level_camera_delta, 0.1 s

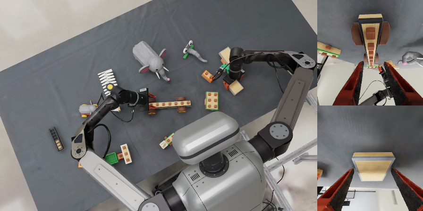R 403 1258 385, 20 94 -27, 80 0 60, 83. L -24 1178 265, 61 79 5, -4 -4 100, 44. Camera 1281, 0 98 21, 100 0 0

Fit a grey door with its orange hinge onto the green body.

R502509496500500500467 L500500500500500500501
